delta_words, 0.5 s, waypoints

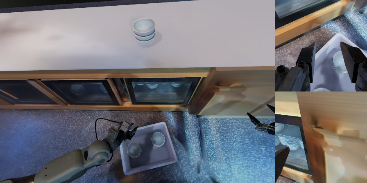R 479 651 244, -33 25 91, 94 0 35, 101. L -98 865 239, 46 68 57, 82 -8 -56, 33. Camera 1329, -8 87 48, 100 9 0

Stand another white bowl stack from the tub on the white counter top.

L left 18 down 183 near 105 tipaway 7 cw 17 tipleft 13 open 1
